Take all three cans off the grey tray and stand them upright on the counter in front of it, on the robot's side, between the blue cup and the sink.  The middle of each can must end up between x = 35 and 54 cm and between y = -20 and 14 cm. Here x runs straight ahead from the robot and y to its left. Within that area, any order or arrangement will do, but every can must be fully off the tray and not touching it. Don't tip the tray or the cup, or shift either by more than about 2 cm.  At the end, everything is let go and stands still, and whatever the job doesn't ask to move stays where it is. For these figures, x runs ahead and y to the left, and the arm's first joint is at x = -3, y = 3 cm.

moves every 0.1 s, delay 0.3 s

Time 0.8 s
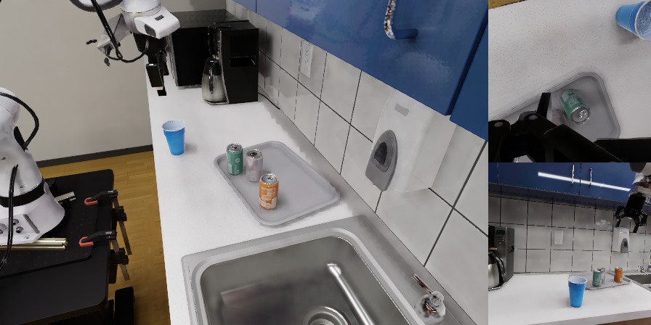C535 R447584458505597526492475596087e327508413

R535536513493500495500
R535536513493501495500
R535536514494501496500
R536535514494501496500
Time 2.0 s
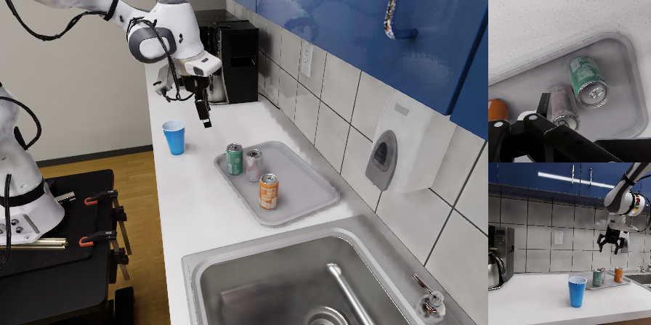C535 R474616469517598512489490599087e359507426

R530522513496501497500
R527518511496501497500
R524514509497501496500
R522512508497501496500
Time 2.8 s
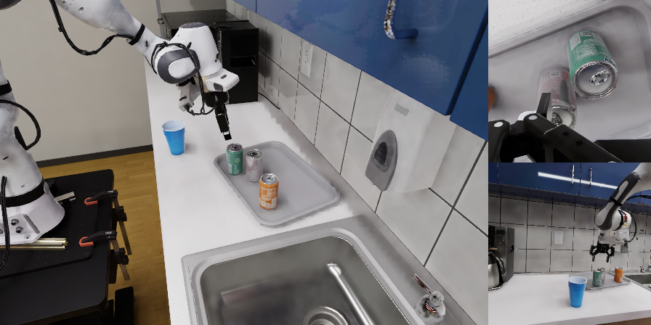C535 R488631476523597506488497599087e376513433

R515504502
R515505502
R515506503
R513505502
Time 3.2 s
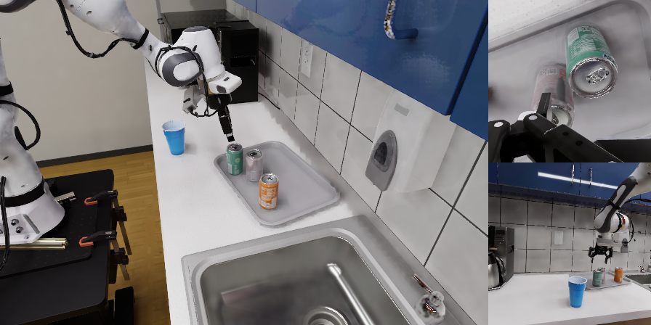C535 R490634477524597505488498599087e379515434

R512504502
R510501501
R509500500
R508499500
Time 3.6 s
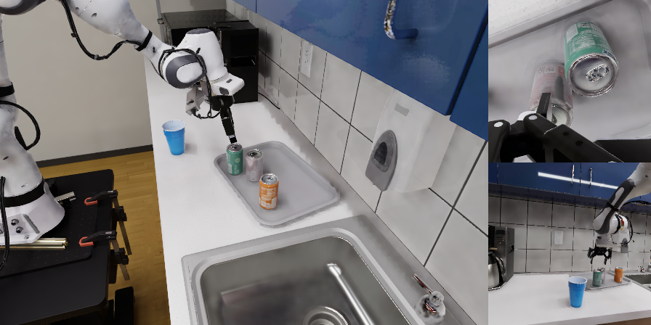C535 R492636478524597505488498599087e381516435

R508499500
R507499500
R505500500
R503501500
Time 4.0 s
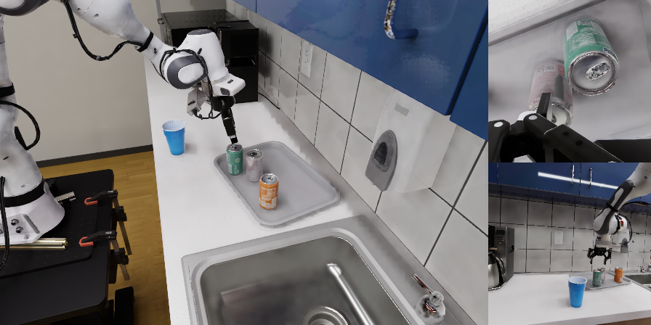C535 R493636478524597504488499599087e382516435

hold
hold
hold
hold
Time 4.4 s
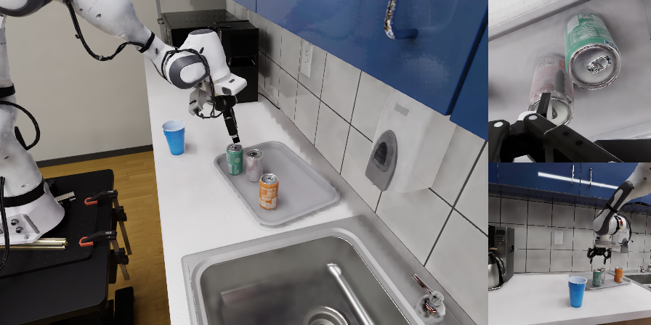C535 R494636478525597503489499599087e383517436

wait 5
R499509499
R499519499
R499531499
R499538498
R498535498
R498531499
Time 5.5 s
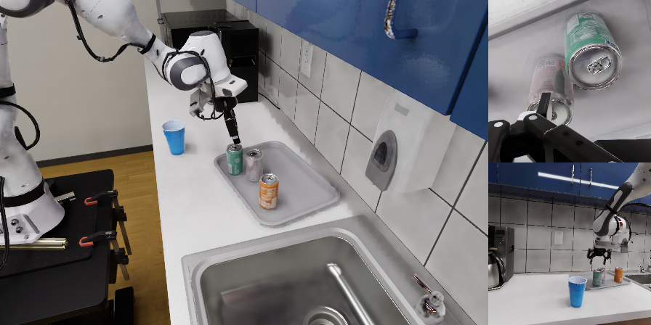C535 R495638478525597503489499599087e384518436

R498524499
R498519499
R498516499
R498511498
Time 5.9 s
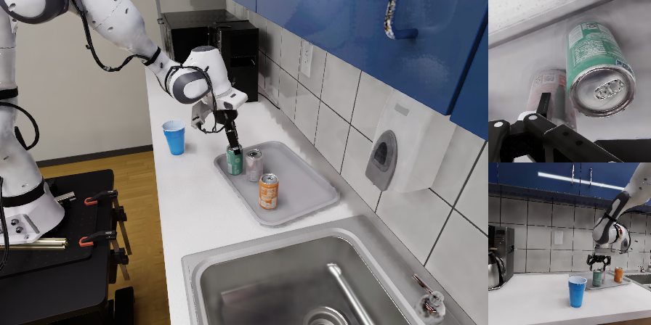C535 R495648478525597503489499599087e389521438

R498510498
R498510498
R498511499
R498510499
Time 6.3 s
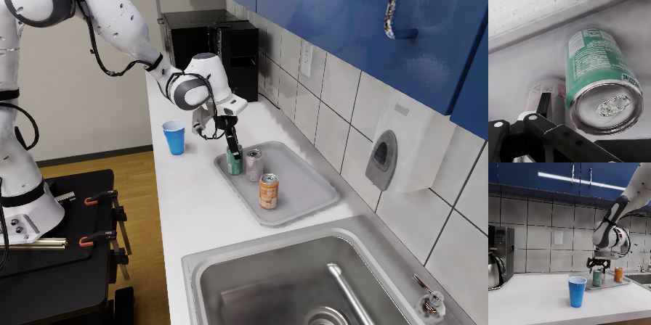C535 R495652478525597503489499599087e391523439

R498508499
R498506499
R498504498
R498503498
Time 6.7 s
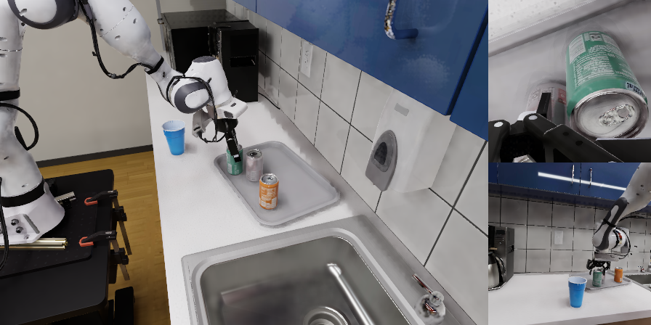C535 R495655478525597503489499599087e392524440

R498502498
R498502499
R498502499500501499460
R498503499500501499460
R498502499500500500460
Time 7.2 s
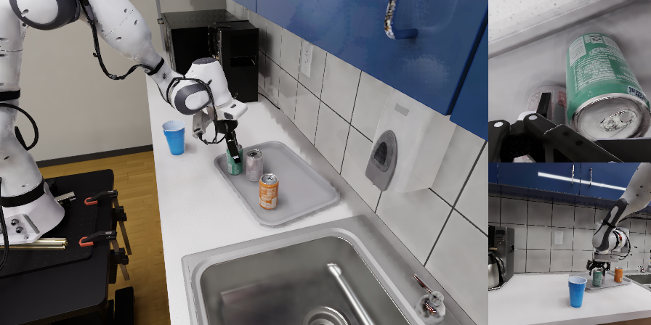C535 R495655478525597503489499599087e392524440

R498502499500500500460
R499500499500500500460
R499500499500500500460
R499500499500500500460
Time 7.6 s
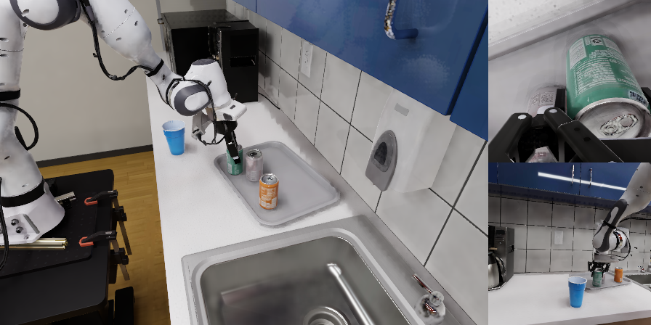C535 R494656478526597503489499599061e392524440

R499489499500500500460
R499478499
R496461498
R492445496
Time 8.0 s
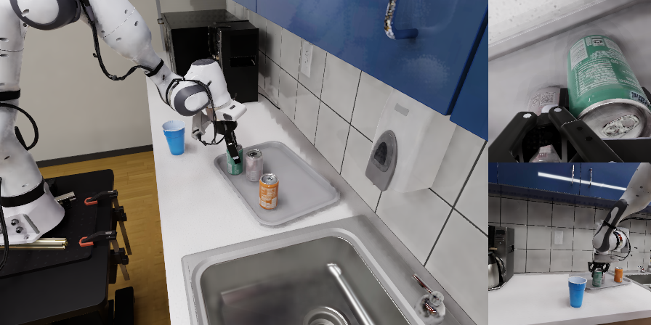C535 R494656478526597503489499599059e392524440

R477446489
R463454482
R453466478
R447478475
R446485473
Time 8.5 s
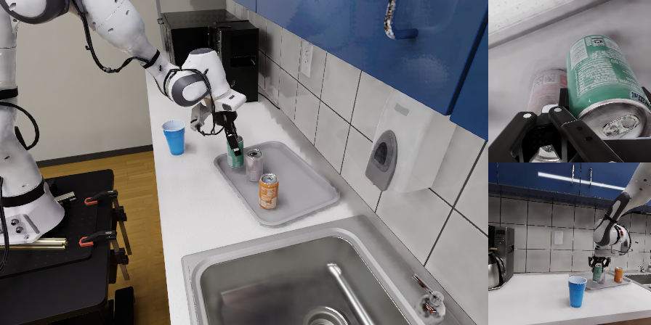C535 R493645477528596503490499599059e386519437

R447488473
R452497475
R457505477
R464509480
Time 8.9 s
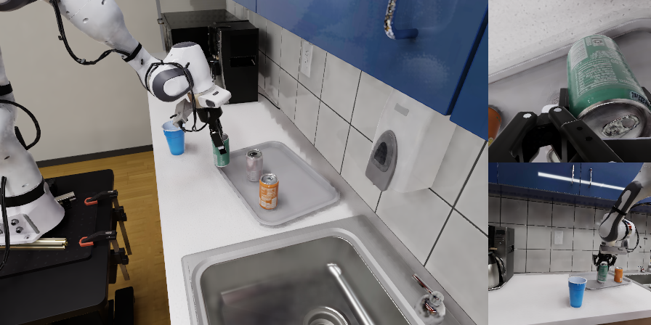C535 R479643470525597503491500600059e376513433

R476514486
R486513491
R495512495
R500510497
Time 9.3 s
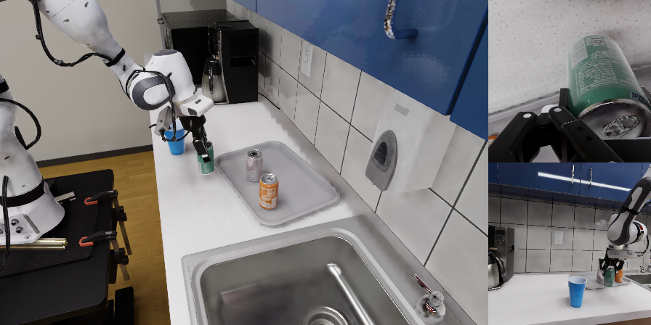C535 R469647465524597503490500599059e371511431

R504507498
R505506498
R506505499
R506505499
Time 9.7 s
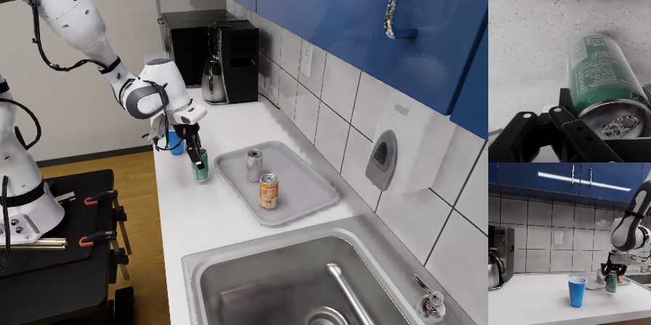C535 R465652464525597503489500599059e372511431

R506506499
R506503500
R506502500
R506500500
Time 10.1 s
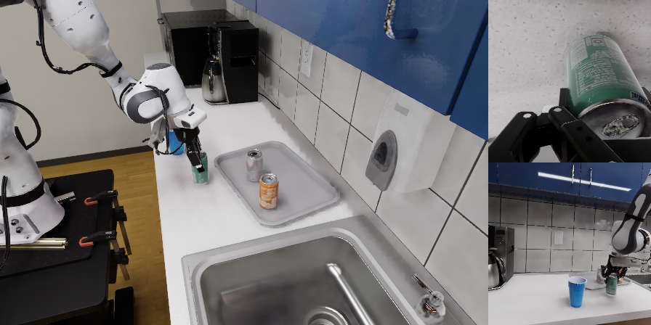C535 R465655464525597503489500599059e375512432

R507500500
R507500500
R506500500
R506500500
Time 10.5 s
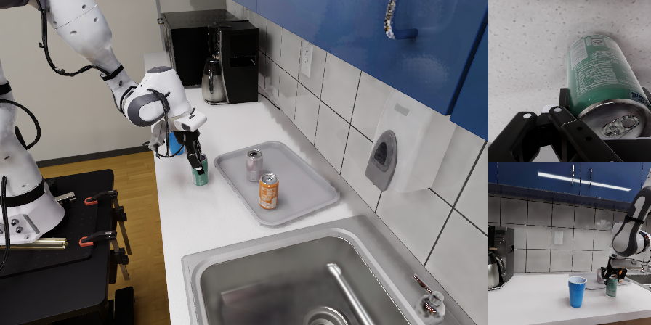C535 R465656463525597503489499599059e376513432

R505500500
R505500500
R505500500
R505500501
R505500501
R504500501
R503500501
hold
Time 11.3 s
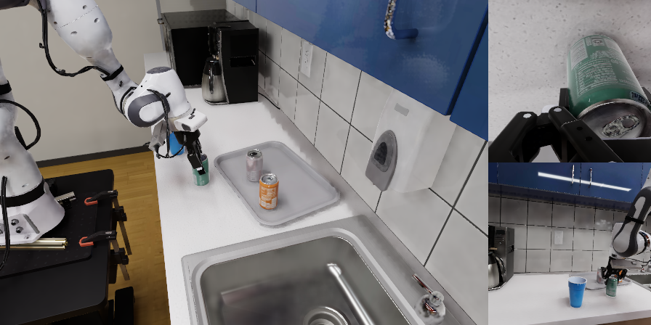C535 R466656463526597503489499599059e376513432

hold
hold
hold
hold
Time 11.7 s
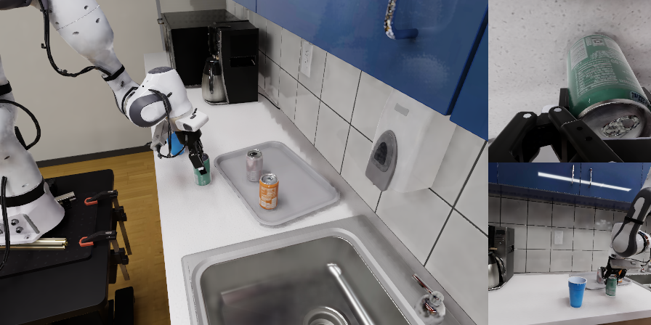C535 R467656464526597503489499599059e377514433

R499499500500500500529
R499499500500500500529
R499499500500500500529
R499499499500500500521
R499486499500500500512
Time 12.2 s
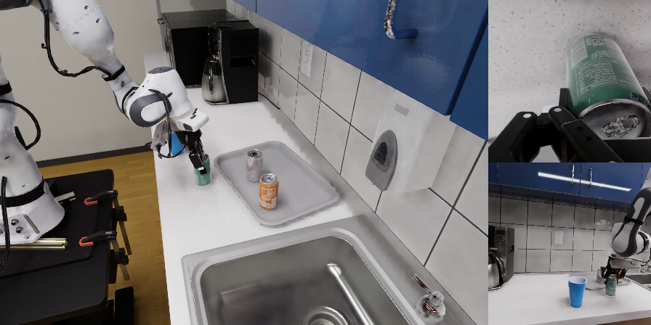C535 R467656464526596503489499599063e377514433

R499473499
R502453500
R503437500
R514443501500497501500
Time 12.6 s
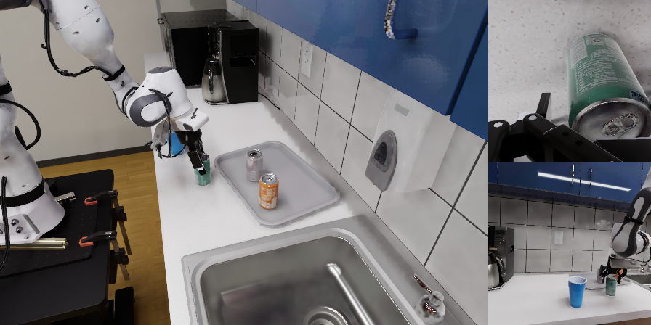C535 R467656464526596503489499599088e376513432

R524457502500495501500
R532474502500494502500
R539491503500494503500
R544501504501493503500
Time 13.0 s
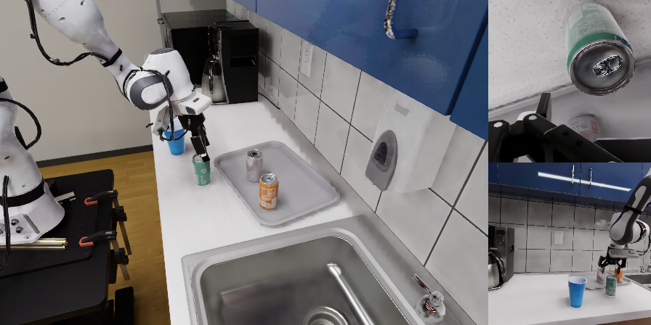C535 R472642464528596503490500600088e370510430

R549508506501493503500
R536510506501494503500
R538510507501494503500
R539508508501494503500
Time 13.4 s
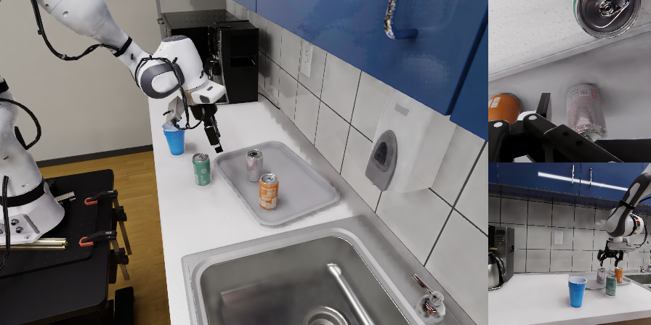C535 R483636464528596503486501599088e372511430

R541506508501494503500
R533505507502495503500
R529505507502495503500
R525505508502495503500
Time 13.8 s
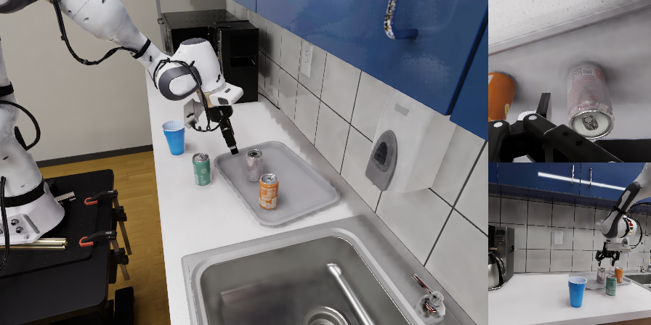C535 R494638465527596503482502598088e381515433

R523504508502494502500
R520503508503495502500
R517503507503495502500
R511503506503496503500
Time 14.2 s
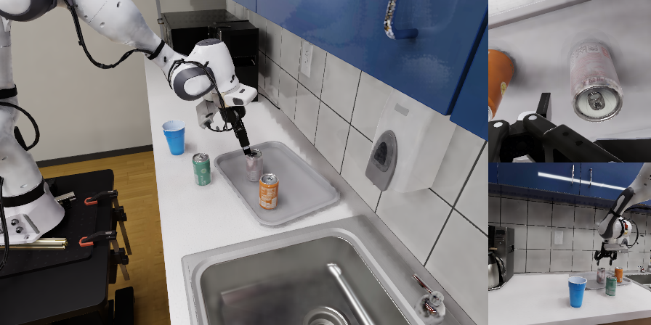C535 R503639465527596503479503598088e387519434

R509502505503496503500
R508502506503496503500
R509501506503496502500
R509501506503495502500
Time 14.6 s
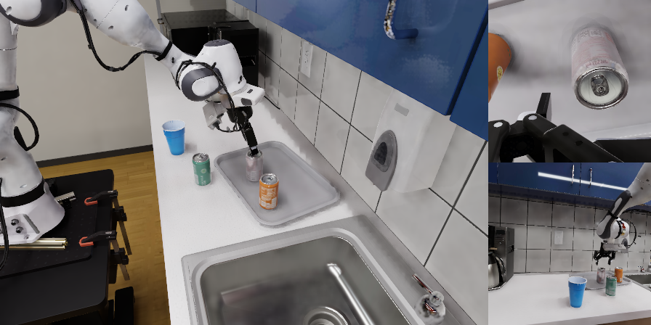C535 R507639466527596504477503597088e391522435

R508502506503496502500
R505502506503496503500
R502502505503497503500
R501501505503497503500
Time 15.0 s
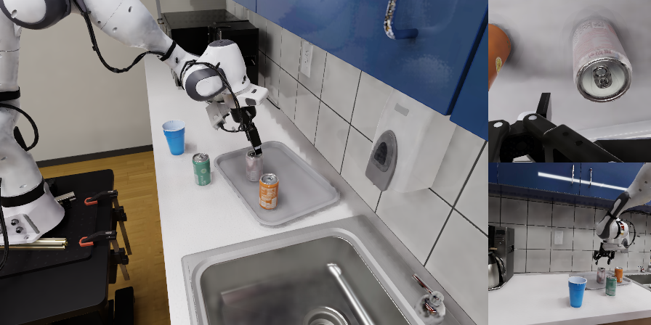C535 R510639466527596504475503597088e392523435

R500501505503497502500
R499500505503497502500
R499500504502498502500
R499500502
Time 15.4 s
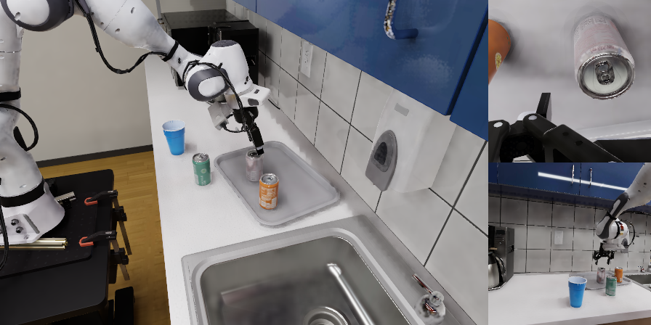C535 R511640466526596504474503597088e394524435

R500500502
hold
hold
hold
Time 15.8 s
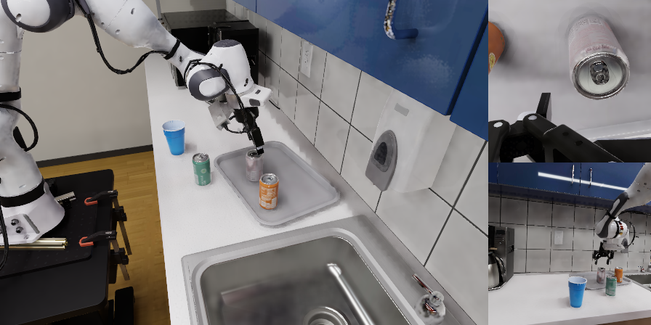C535 R511640467524597507473500596088e394524435

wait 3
R500508499
R500516499
R500525499
R501529500
R503526500
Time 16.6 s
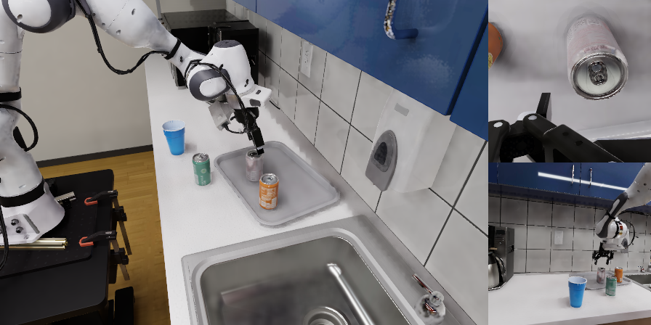C535 R511641468524597507472500596088e395525435

R504522500
R504517501501500497500
R504513501501500497500
R504511501501500497500
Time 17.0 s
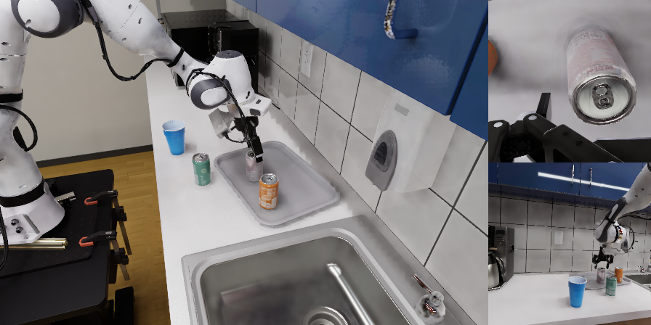C535 R510648468522597507472500596088e397527435

R503510500
R503510500
R503509500
R503506500
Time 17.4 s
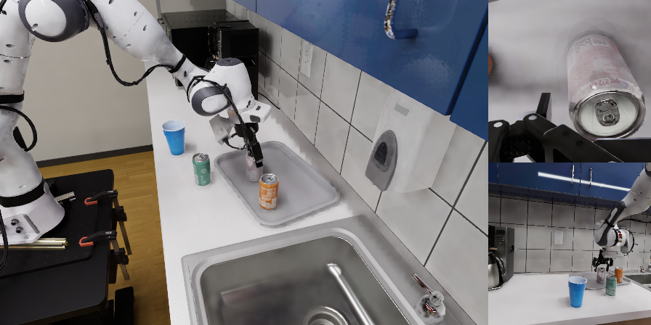C535 R510653468522597507472500596088e399529436

R503504500
R503502501
R503501501
R503500501
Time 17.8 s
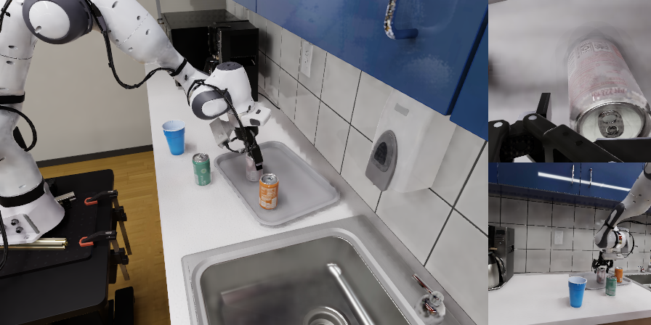C535 R510655467522597507473500596088e400530436

R503500501
R502501500501500498460
R500502500500500499460
R499501499500500499460
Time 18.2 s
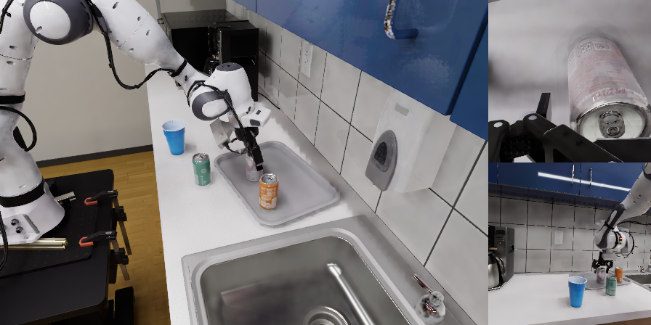C535 R511655468523597507473500596088e401530436

R498501499500500500460
R497500499500500500460
R497500499500500500460
R497500499500500500460
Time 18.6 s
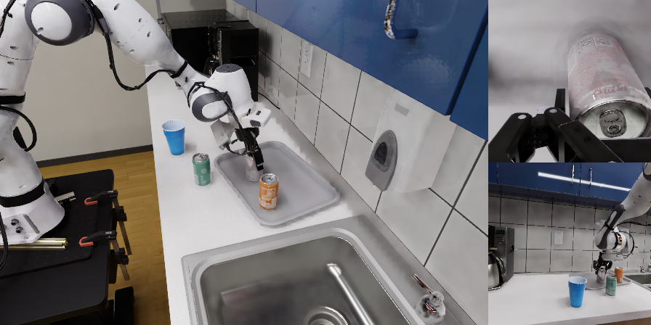C535 R512656468525597508473500596058e401531436

R497500499500500500460
R497500499
R497500499
R497500499
